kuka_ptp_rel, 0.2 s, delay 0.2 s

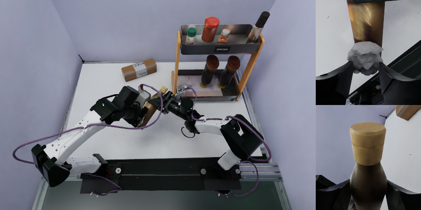R joints 39 93 38 51 -15 70, 305 41 188, 61 79 -5, 24 -25 -94, 59. L joints -43 70 69 -55 0 -1, 211 116 202, 45 -38 -81, -65 -76 0, 49. Camera -161 19 949, 51 0 -86, 0 -100 0

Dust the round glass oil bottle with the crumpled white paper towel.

R: PTP_REL {A1 0.06, A2 0.06, A3 -0.13, A4 0.43, A5 -0.14, A6 0.02}
R: GRIP(18.7)
L: PTP_REL {A1 0.12, A2 4.55, A3 4.71, A4 0.20, A5 -0.07, A6 0.26}
L: GRIP(6.1)
